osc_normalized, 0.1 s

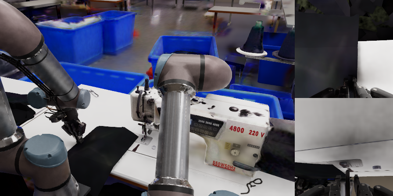R 450 137 43, -86 24 -45, -27 -96 0, 27. L 278 397 22, -1 -29 -96, 0 96 -29, 9. Camera -413 -256 713, 81 37 -47, 41 -91 0

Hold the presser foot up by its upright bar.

[0.000, 0.000, 0.000, 0.000, 0.000, 0.000, 0.40, 0.000, 0.000, 0.000, 0.000, 0.000, 0.000, 1.00]
